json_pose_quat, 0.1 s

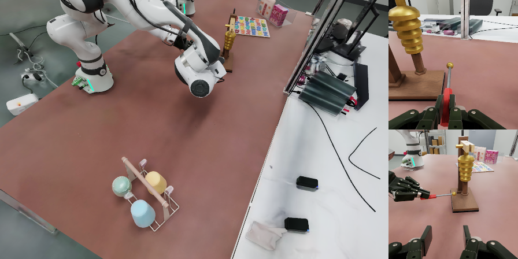R 568 -298 192, -21 89 -40, 97 24 1, 49. L 426 -104 124, 85 31 -44, 33 -94 -3, 14. Camera 848 -1136 859, -22 56 -80, 89 45 7
{"right": {"position": [0.568, -0.298, 0.192], "rotation": [0.427, -0.515, -0.660, -0.341], "gripper": 0.049}, "left": {"position": [0.426, -0.104, 0.124], "rotation": [0.101, -0.837, -0.133, -0.522], "gripper": 0.014}}

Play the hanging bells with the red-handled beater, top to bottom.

{"right": {"position": [0.568, -0.297, 0.192], "gripper": 0.050}, "left": {"position": [0.414, -0.120, 0.082], "rotation": [0.067, -0.853, -0.109, -0.507], "gripper": 0.000}}
